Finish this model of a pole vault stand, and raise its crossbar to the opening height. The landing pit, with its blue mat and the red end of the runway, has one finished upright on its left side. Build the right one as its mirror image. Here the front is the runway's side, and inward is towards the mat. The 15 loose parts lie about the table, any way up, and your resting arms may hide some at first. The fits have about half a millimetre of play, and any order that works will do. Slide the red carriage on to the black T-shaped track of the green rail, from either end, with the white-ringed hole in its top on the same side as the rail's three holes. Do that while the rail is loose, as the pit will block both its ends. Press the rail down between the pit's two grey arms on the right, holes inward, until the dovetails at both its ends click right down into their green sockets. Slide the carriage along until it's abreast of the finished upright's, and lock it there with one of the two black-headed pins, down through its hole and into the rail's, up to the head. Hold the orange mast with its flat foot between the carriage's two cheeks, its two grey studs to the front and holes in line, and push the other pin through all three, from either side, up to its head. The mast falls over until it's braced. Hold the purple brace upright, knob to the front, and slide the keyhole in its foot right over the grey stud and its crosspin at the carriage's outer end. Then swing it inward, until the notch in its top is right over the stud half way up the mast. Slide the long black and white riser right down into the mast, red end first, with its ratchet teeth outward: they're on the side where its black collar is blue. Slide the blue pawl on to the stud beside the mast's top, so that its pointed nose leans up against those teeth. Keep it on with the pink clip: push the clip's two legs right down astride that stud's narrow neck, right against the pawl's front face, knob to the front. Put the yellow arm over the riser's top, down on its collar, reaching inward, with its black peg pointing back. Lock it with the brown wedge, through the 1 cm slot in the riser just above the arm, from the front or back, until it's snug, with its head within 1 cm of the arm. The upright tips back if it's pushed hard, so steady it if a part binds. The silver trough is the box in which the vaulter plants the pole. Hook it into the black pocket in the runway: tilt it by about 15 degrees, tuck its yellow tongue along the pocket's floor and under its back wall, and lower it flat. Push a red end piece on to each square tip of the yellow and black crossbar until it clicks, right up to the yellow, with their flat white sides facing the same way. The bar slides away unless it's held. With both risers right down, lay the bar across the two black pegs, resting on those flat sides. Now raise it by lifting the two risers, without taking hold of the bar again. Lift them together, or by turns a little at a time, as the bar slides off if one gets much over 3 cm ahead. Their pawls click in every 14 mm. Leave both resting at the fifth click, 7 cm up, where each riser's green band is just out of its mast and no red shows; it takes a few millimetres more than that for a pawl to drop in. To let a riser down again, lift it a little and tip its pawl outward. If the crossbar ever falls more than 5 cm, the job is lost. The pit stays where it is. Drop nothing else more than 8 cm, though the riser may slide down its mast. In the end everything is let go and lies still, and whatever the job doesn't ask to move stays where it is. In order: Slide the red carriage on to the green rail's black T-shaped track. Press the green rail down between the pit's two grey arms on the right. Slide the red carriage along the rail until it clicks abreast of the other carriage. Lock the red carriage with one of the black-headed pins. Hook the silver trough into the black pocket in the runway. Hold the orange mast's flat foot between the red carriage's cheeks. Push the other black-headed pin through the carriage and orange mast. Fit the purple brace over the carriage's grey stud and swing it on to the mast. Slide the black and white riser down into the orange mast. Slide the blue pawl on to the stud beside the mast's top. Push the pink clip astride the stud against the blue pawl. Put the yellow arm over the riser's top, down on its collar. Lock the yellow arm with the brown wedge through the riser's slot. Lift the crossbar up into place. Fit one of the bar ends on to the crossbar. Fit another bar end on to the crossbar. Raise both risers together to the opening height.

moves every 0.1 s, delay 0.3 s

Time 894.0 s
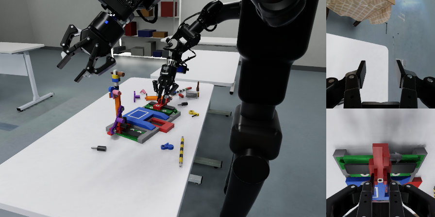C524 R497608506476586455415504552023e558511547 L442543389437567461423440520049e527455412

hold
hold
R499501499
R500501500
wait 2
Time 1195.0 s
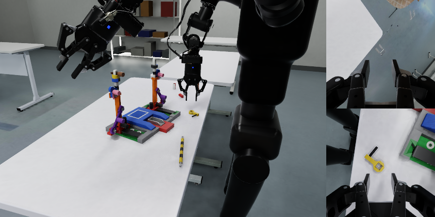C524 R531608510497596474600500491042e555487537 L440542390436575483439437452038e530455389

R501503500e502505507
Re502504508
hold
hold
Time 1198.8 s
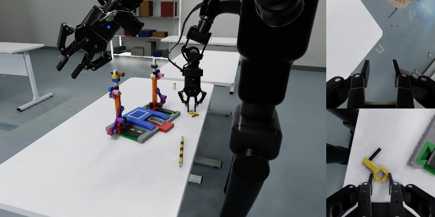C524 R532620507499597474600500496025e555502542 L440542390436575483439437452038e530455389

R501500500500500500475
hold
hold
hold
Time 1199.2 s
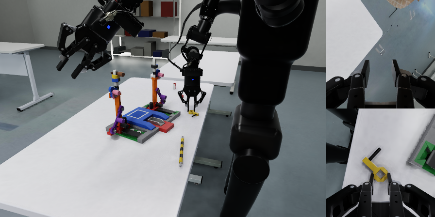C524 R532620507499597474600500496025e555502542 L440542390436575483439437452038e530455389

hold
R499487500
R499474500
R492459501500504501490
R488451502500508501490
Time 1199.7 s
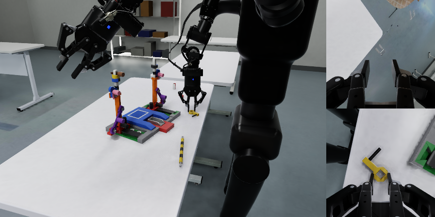C524 R533619507499597474600500497025e555499542 L440542390436575483439437452038e530455389

R482446503500512501490
R480444504501515501490
R477444503501516502490
R476445503500517502490
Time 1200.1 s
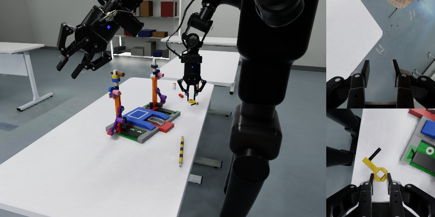C524 R530600507497596474599499485025e559487544 L440542390436575483439437452038e530455389

R475447504500518501490
R474449504500518502490
R474454503500518502490
R475458503500518502490
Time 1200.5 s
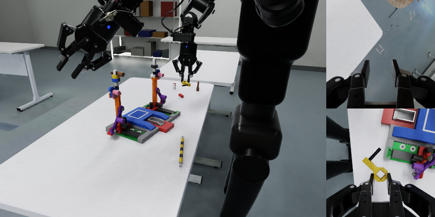C524 R521579509491597476592498460025e566474545 L440542390436575483439437452038e530455389

R475463503500518502490
R476467503500518501490e503493495
R476473502501518501490e499495492
R477478502501518501490
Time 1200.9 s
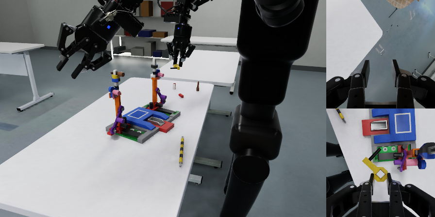C524 R512562510484596479577499437025e569467543 L440542390436575483439437452038e530455389

R478483502501518501490
R477486501500518501490
R478490501500518500490e491494473
R478493503501517500490e490494469
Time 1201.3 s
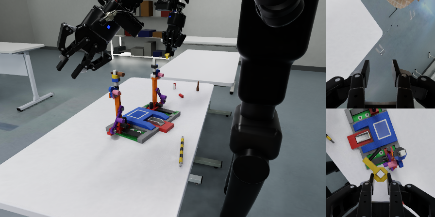C524 R503552512478596485556500417025e569464538 L440542390436575483439437452038e530455389

R485495500502509501490
R489502500502507501490
R489505502501510500490
R489506501501509500490
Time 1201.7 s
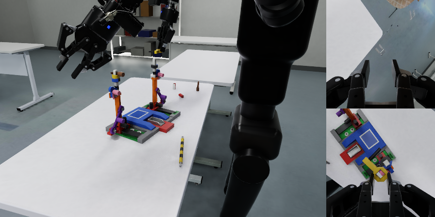C524 R495549512475596490536499407025e566463531 L440542390436575483439437452038e530455389

R493505501501506500490
R497506501
R498507501
R500509501
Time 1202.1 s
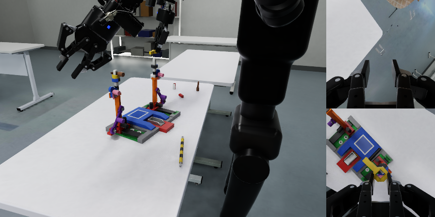C524 R491551512474596493524500403025e564464527 L440542390436575483439437452038e530455389

R500509501
R501509500
R501506500
R501503500
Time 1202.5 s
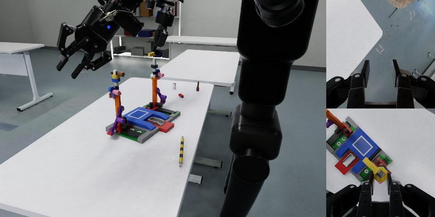C524 R491553513474596494524500403025e563465527 L440542390436575483439437452038e530455389

hold
hold
hold
hold
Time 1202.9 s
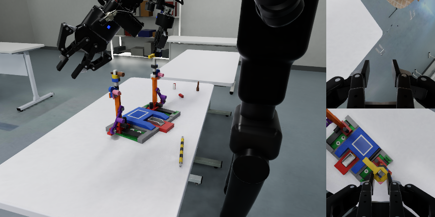C524 R491555513474596494524500403025e562466527 L440542390436575483439437452038e530455389

hold
hold
R500502501
R500503501
R501503501
R501503501500499500490
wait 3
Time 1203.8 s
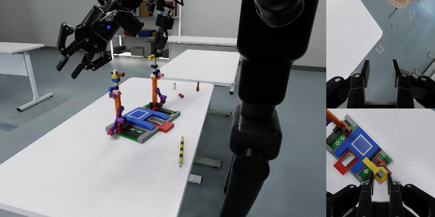C524 R491556513474596494525501403025e562466527 L440542390436575483439437452038e530455389

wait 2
R500499499
R500500499
R500501499
R500502499
R500503500
R500502500
hold
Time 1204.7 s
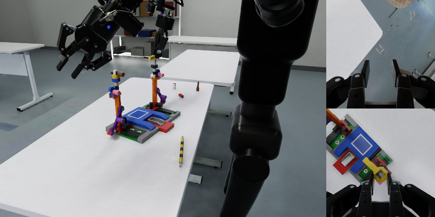C524 R491556513474596494525500403025e562467527 L440542390436575483439437452038e530455389

hold
hold
R500501500
R500502500
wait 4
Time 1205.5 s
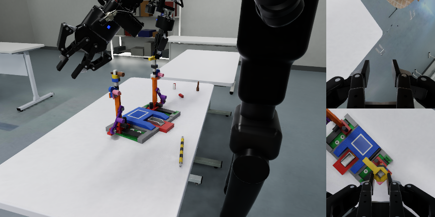C524 R491557513474596493525500403025e562467527 L440542390436575483439437452038e530455389

hold
R500501500
hold
hold
hold
hold
R500501500
R500502500
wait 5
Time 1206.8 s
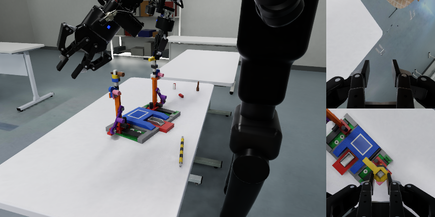C524 R491558513474596494525500403025e561467527 L440542390436575483439437452038e530455389

R500501500
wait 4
R500502500
R500504500
R500506500
R500506500
R501505500
R501505500
R500505500
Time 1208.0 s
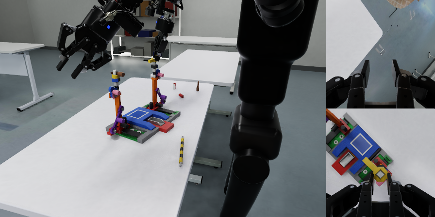C524 R491560513474596494525500403025e561468527 L440542390436575483439437452038e530455389

R500506500
R500505500
R500505500
R500503500
